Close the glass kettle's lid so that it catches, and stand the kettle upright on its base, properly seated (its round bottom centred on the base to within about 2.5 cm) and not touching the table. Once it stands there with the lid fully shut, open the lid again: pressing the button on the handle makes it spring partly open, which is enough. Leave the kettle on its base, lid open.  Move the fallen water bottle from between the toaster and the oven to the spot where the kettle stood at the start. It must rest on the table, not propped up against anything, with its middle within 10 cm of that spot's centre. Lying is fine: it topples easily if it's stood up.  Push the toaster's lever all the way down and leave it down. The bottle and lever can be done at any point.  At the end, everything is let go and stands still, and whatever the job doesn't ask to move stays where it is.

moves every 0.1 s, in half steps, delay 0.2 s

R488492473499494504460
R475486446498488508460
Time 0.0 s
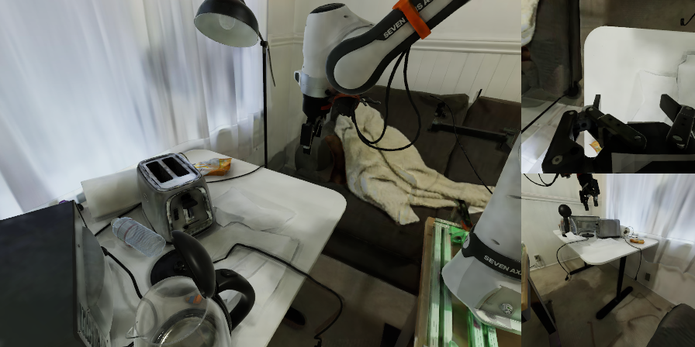C530 R539580424505598520454520413089e618461344

R464478421496482511460
R471478428496484511460
R475472422496482513460
R475470421495480515460
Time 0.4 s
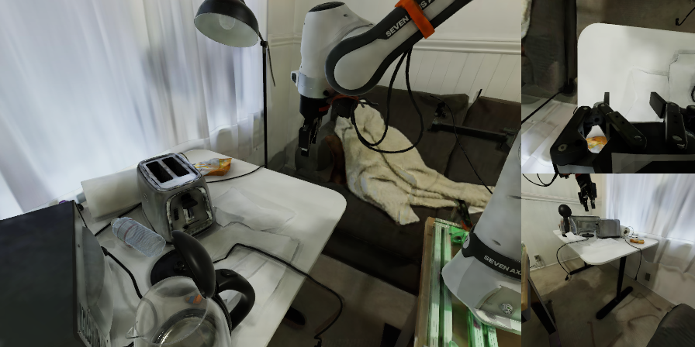C530 R535579418502598519457519411060e619461343

R470470410494478517460
R477474427496482513466
R476474423498482514476
R475474421498480514487
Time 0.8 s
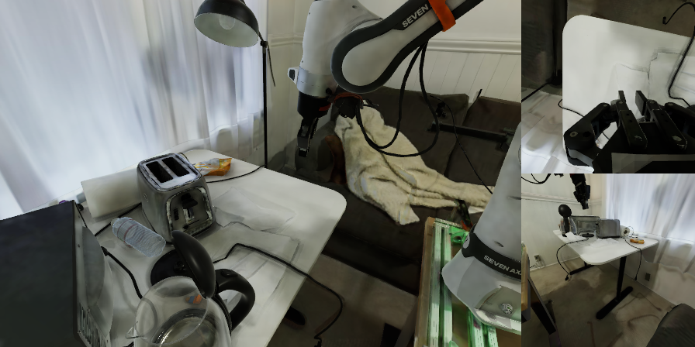C530 R530576407495598517464514408018e624461339

R469472412495478515500
R477476427496482513500
R477474427496480513500
R475474422495480515500
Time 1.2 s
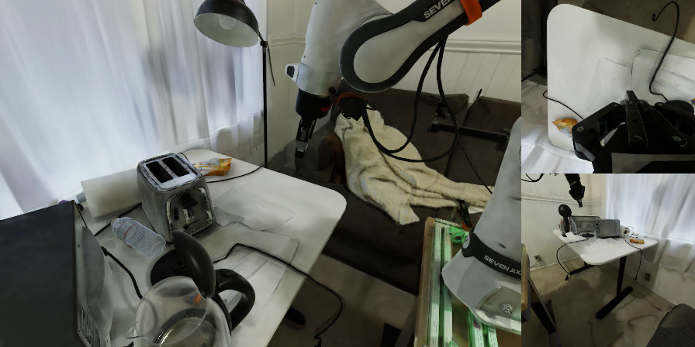C530 R525573396489598515471511405000e629461337

R469472412495478515500
R477476427496482513500
R475474427498482514500
R474474424497480516500
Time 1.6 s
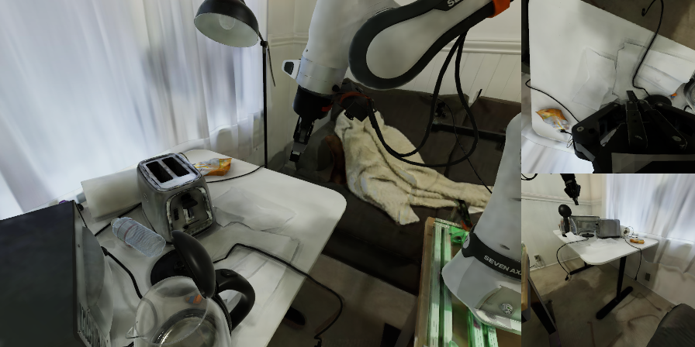C530 R519570384481598511480507402000e634462336

R469472414495478515500
R477478429496482513500
R477476429496482513500
R473476426495480515500
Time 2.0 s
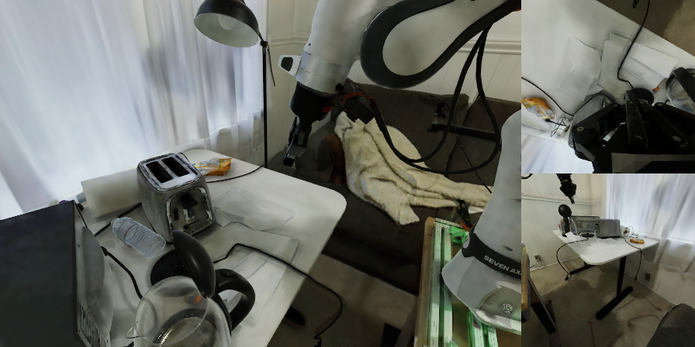C530 R515567375475597508487505401000e637463335

R471474419495478515500
R476478431496482513500
R480478437496484511500
R484480446497484510500
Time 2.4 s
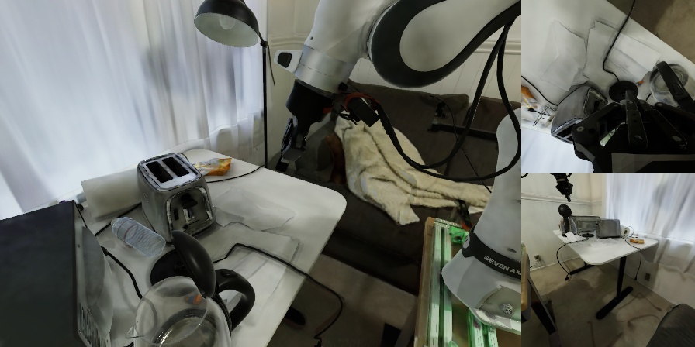C530 R510564364469595504495502400000e639463336

R484482453497486510500
R486484458499488510500
R488484465499490508500
R491486470498490508500
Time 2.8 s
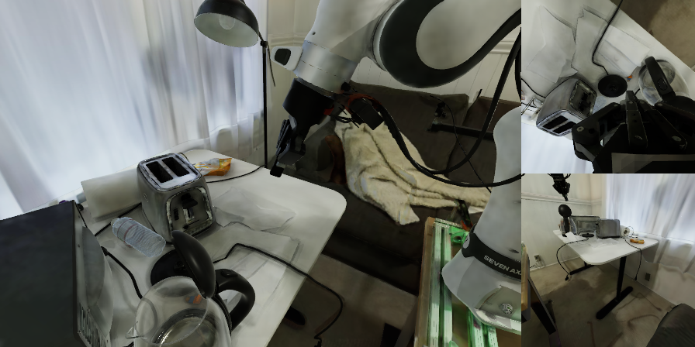C530 R507562357466594501501501400000e639463337

R494488473498492508500
R493488475498492506500
R493488477498492506500
R493488477498492506500
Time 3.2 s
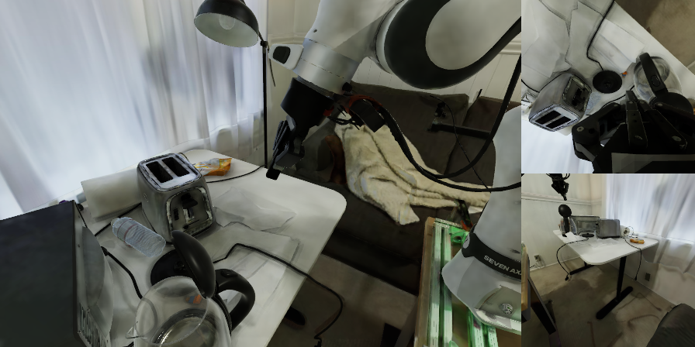C530 R505561352463593499504501400000e640463338

R493488481498492506500
R496490486499494504500
R499490491499496504500
R498492493
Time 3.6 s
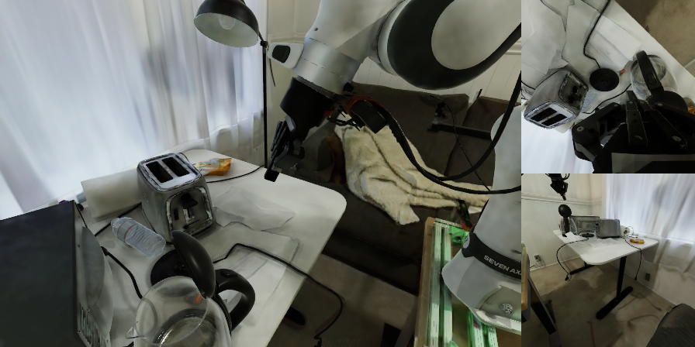C530 R504561350462593498506500400000e640463338

R498492493
R500492494
R500492494
R501494496
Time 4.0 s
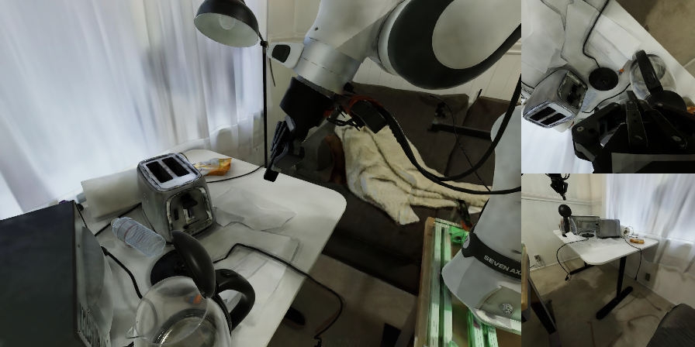C530 R504561350462592498507500400000e640463338

R503496497
hold
hold
R503504499
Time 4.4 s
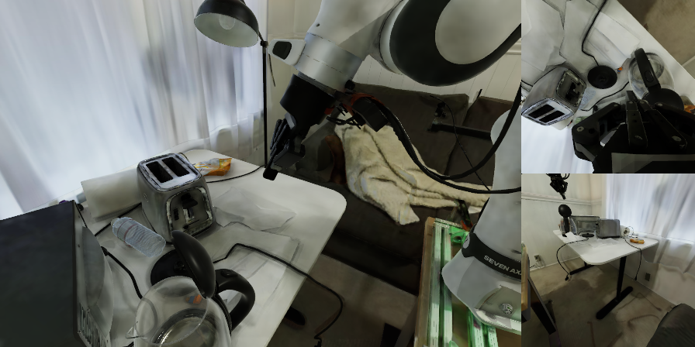C530 R504559349461592497508500400000e640463338

R502504501
hold
hold
hold
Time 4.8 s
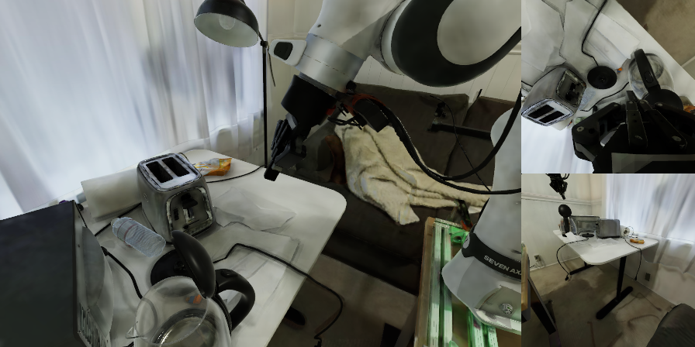C530 R504560349461592497508500400000e641463338

hold
R481512479501494498500
R467526458501490498500
R458532447499488496500
R446542439500486494500
R437544436501486492500
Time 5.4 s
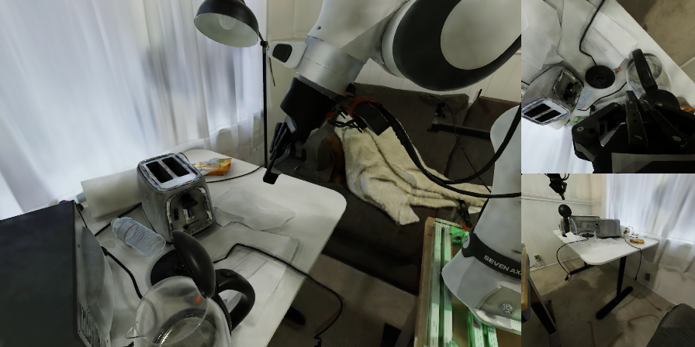C530 R503561345461592496511501401000e638463338

R434540443500488494500
R427540439498488493500
R423540438498488493500
R427536445498490493500
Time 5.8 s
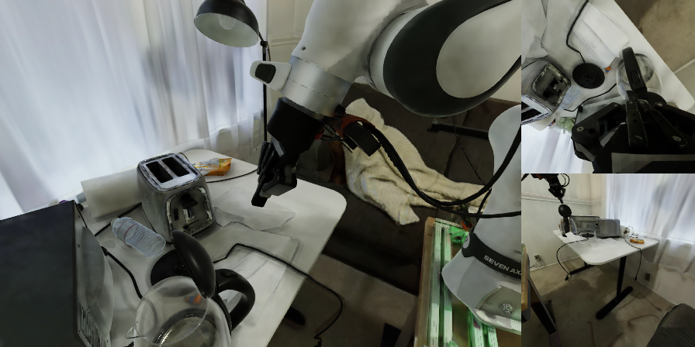C530 R497567336463593494519501402000e629461339

R421530445500494494500
R413526445499496496500
R423520458
R417518458
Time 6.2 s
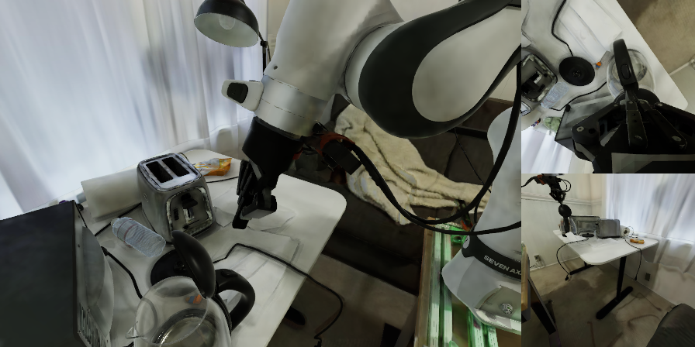C530 R490570328465593492524500403000e619461339

R412518459
R428514468
R423520465
R419526464
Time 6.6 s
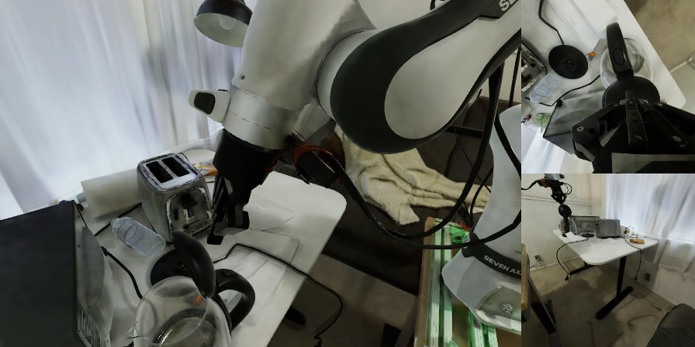C530 R481572321466593491526500403000e609462339

R416536460
R413546457
R418556461
R423562465
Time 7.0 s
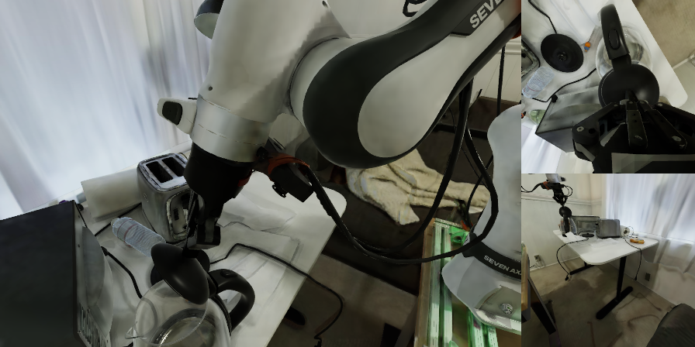C530 R473573316466593491526500403000e600464339

R439564474
R453564483
R466558493
R475552500
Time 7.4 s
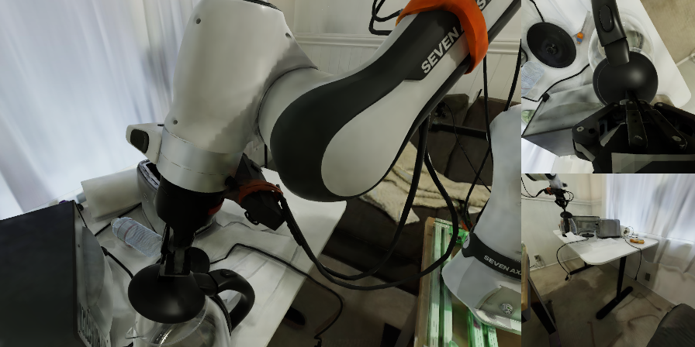C530 R465581311466594490526499403000e589467340

R482550505503504497500
R487552506503504497500
R489554507503506497500
R491558508502506494500
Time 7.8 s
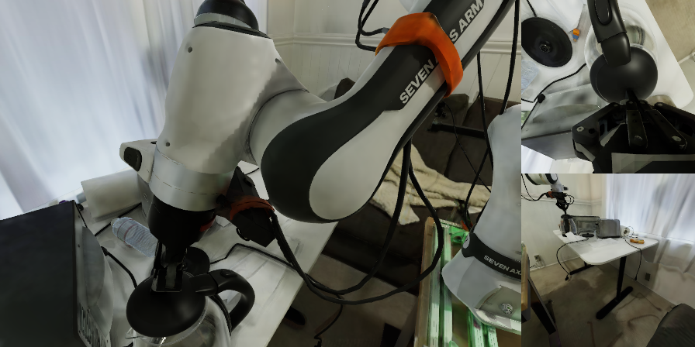C530 R463584310465593490526499403000e585469340

R493550508502506494500
R495542509502504494500
R497536510504504495500
R497536510504504495500
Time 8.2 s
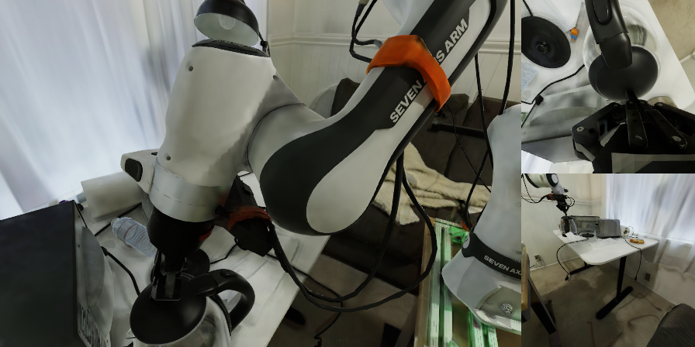C530 R462587309465593490526499403000e583470340

R497498516504508495500
R495460522504510495500
R491448548502520494500
R486438571503530497500
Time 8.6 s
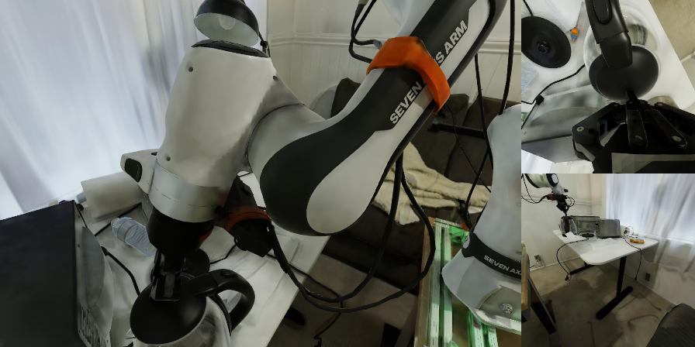C530 R462587310465593490525499403000e583470340

R488444576503532497500
R489464587503536497500
R487480592503540497500
R488492584503536497500
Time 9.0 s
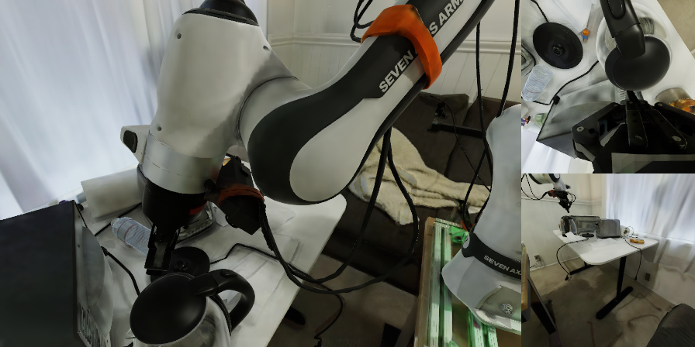C530 R460581318464593494513499401000e585469340

R486496590503538497500
R483496593503542499500
R483496585503538499500
R480498588503540499500
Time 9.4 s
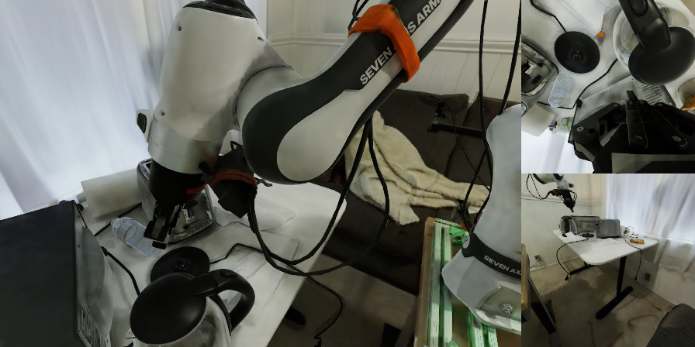C530 R458579330464593501496499400000e586469342

R476502593503540497500
R477502583503536497500
R473504590503538497500
R472504594503542499500
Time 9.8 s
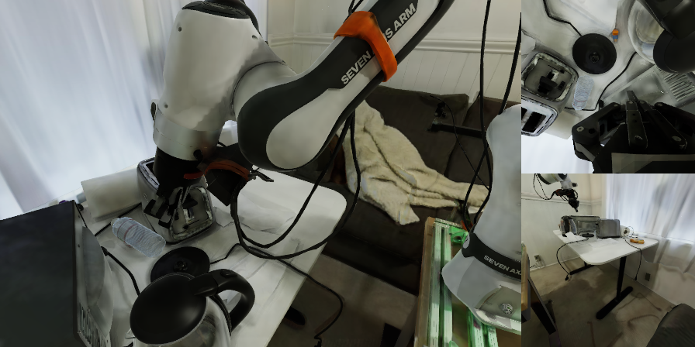C530 R457579342464593507477499403000e585469343

R474504586503538499500
R473504590503540499500
R474504595503542499500
R474502586503538497500
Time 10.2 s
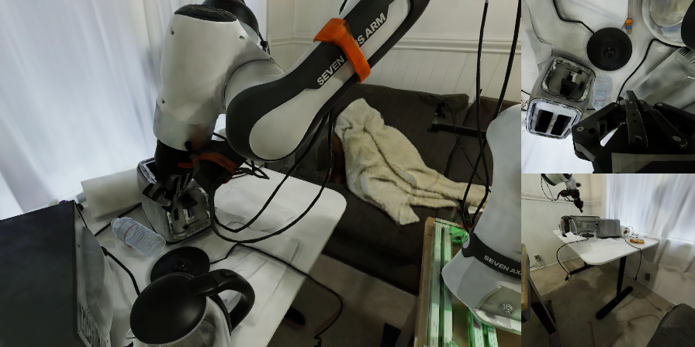C530 R454580353466593514460499408000e583470345

R475504591503538497500
R473504596503540497500
R474504586504538499500
R477514591504536499500
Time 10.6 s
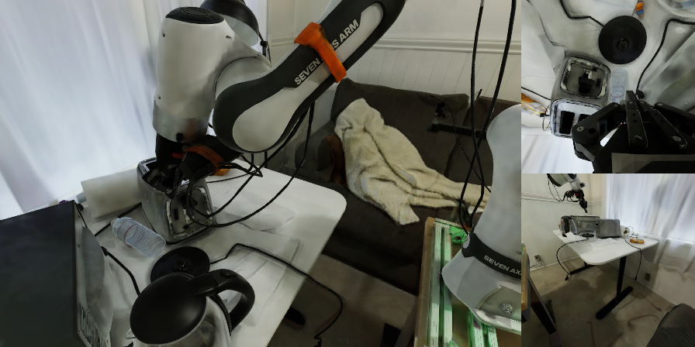C530 R452580365469593519444498417000e579472346

R483526593505536497500
R487530586503532497500
R494548578503524497500
R501564568503518497500
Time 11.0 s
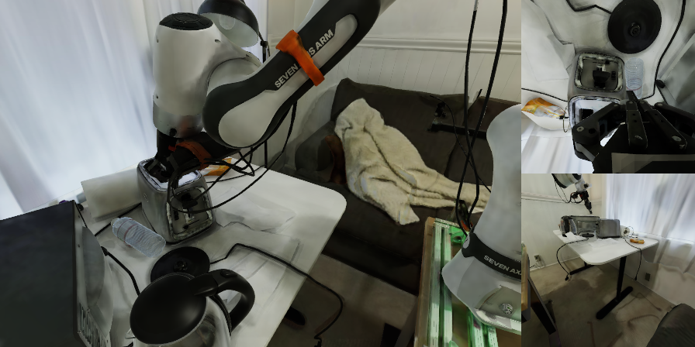C530 R450583378472593525430498429000e575475348

R503556549503512499500
R502564540504506501500
R502570534
R503576528
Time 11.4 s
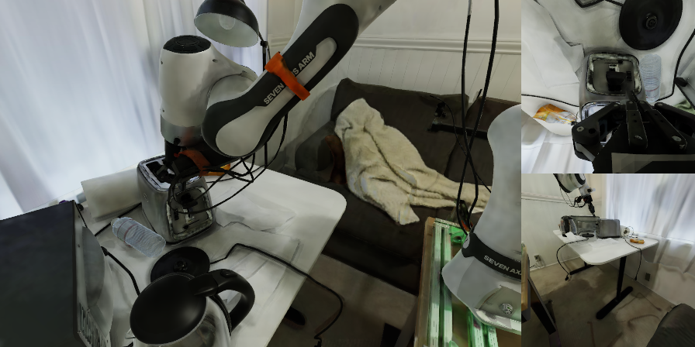C530 R451591385475593527426499433000e571479350

R505580525
R502576520
R499572516
R495566515
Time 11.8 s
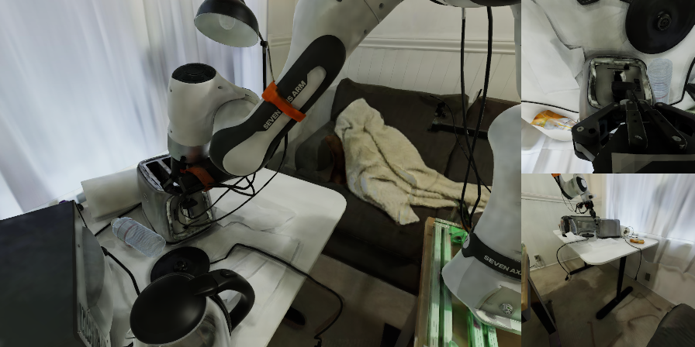C530 R452601388475593527426500433000e567482350

R495560515
R495548515
R495542515
R495536515
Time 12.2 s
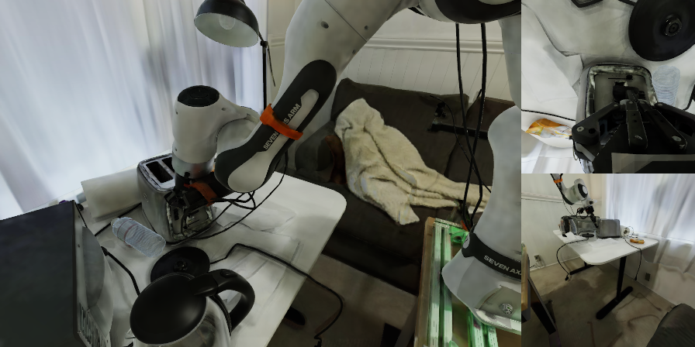C530 R452611388475593527426499433000e563486351

R494532517
R493528517
R493528517
R493528517
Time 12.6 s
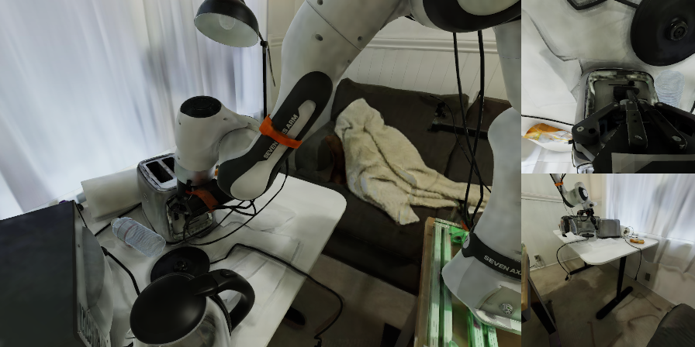C530 R452614388475593526426499433000e561488351

R493528517
R493528517
R493522517
R493522517
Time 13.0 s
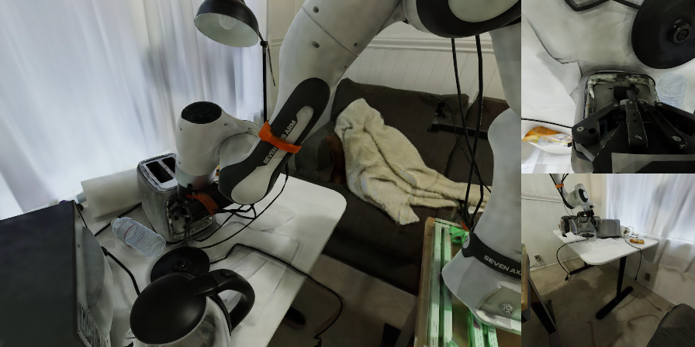C530 R452616388475593526426499433000e560489351

R493522517
R493522517
R493522517
R493522517
R493522517
R493522517
R500488506503504499540
R506454494503504499540
R506420481504502499540
R509392467505500497540
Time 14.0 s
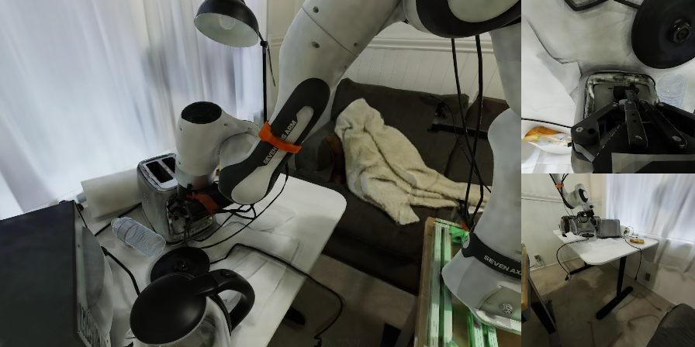C530 R452616388474593526426499433008e561488351

R493384451510496495539
R479388443513492494529
R462410442515488492519
R448430447515488492509
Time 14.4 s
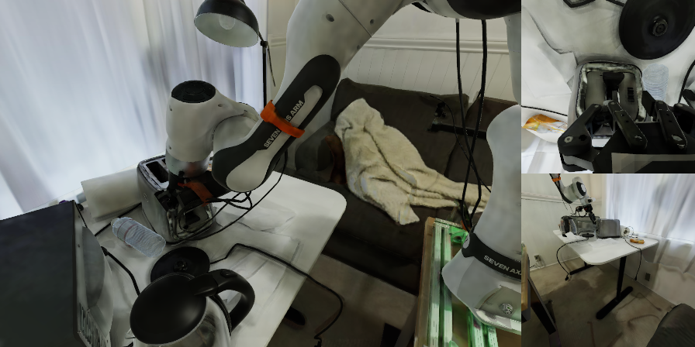C530 R449601381473592528428500430052e565484348

R445450461515490492500
R434462477517488493500
R420468489520484492500
R419478497519484493500
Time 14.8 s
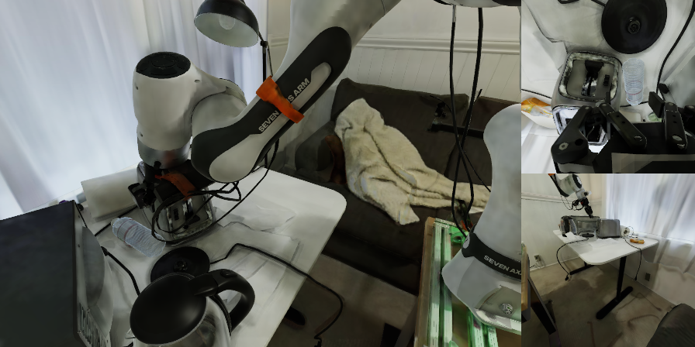C530 R443591373472591531432504427062e566482345

R412488514519484493500
R412498526519484493500
R415502536519486493500
R435504534514490494500
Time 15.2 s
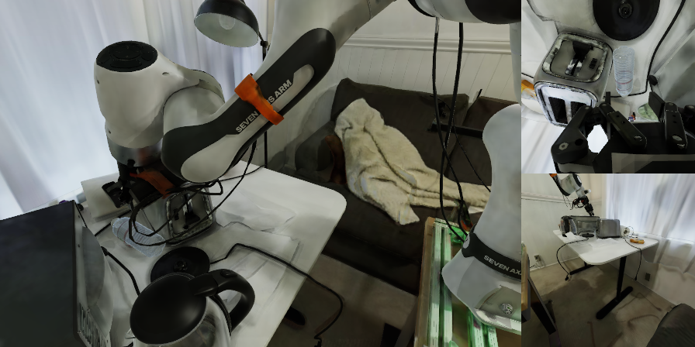C530 R432587370471589535438510422062e562486343

R444506537513492494500
R452504537513492494500
R456502538512492495500
R459502535510494495500
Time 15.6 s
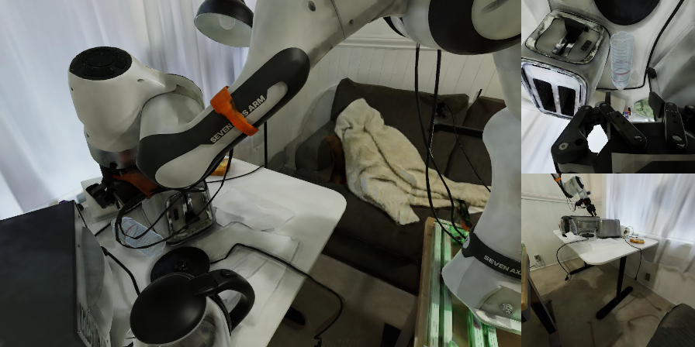C530 R423588373470587538443516419062e556494343

R467502531510494495500
R470502528508496494500
R472502527508496496500
R472502527508496496500
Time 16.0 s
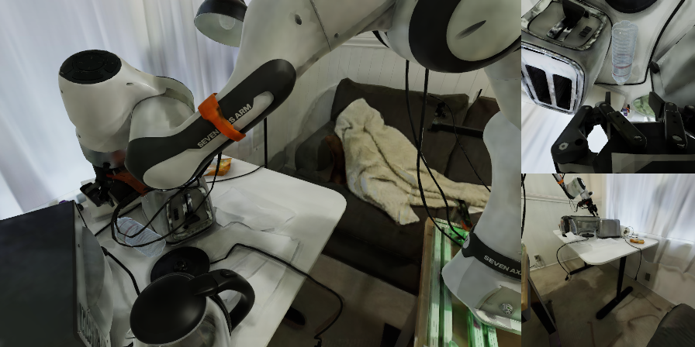C530 R419588375469586540446518418062e553498343

R474502527508496496500
R481502525508498496500
R487502521506498496500
R492500518506498496500
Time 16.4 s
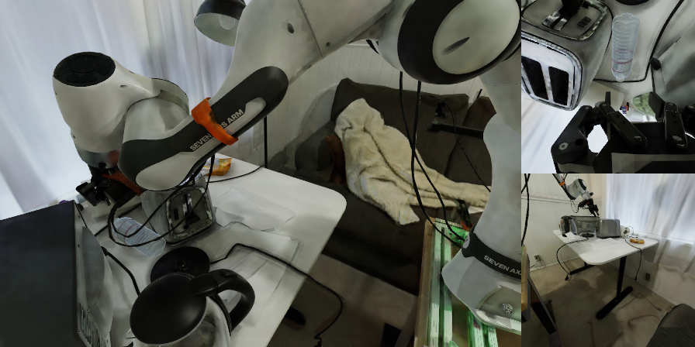C530 R416588377468586541447520418062e551500344

R494500517504500495500
R496500518504500495500
R496500518
R496500513
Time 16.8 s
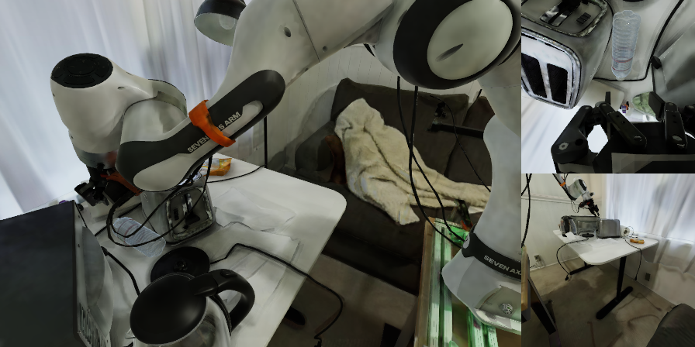C530 R415588377468585541447520418062e551501344

R495502509
R497502503
hold
hold
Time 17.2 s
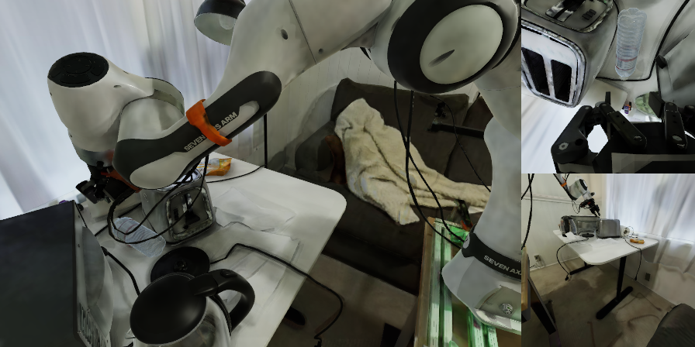C530 R415588379470585543448522418062e550503345

hold
hold
hold
hold
